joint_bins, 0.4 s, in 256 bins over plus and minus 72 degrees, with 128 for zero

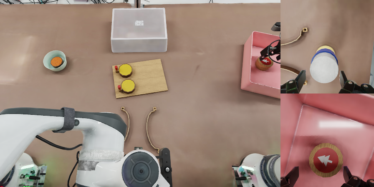R joints -27 20 9 -126 -5 147 -16, 534 -683 70, 1 2 -100, 6 -100 -2, 84. L joints -64 9 -26 -128 5 135 -4, 3 -2 161, 0 1 -100, -100 0 0, 66. Camera 19 -15 867, 37 1 -93, 0 -100 0

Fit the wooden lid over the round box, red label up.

127 128 129 128 127 128 129 254 128 128 128 128 128 128 128 200
